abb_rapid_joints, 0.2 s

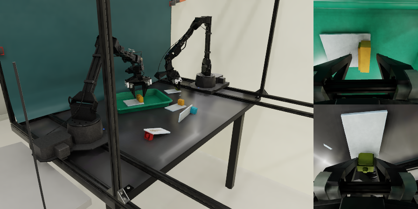R joints -41 2 49 -5 59 -6, 137 -331 31, -15 -31 -94, 86 -50 2, 31. L joints 21 40 -21 0 69 -44, 193 -26 43, 1 -2 -100, -41 -91 2, 50. Camera -745 899 493, 61 -71 -36, -76 -65 0
T_ROB_R: MoveAbsJ [-40.6,1.9,48.7,-5.2,59.1,-6.5], vmax, fine, tool0;
T_ROB_R: g_MoveTo 30.7;
T_ROB_L: MoveAbsJ [21.5,40.2,-20.8,0.0,69.3,-44.4], vmax, fine, tool0;
T_ROB_L: g_MoveTo 49.7;

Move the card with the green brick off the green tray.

T_ROB_R: MoveAbsJ [-40.6,2.0,48.7,-5.2,59.1,-6.4], vmax, fine, tool0;
T_ROB_R: g_MoveTo 42.9;
T_ROB_L: MoveAbsJ [20.9,41.5,-20.3,0.1,68.6,-44.0], vmax, fine, tool0;
T_ROB_L: g_MoveTo 43.2;
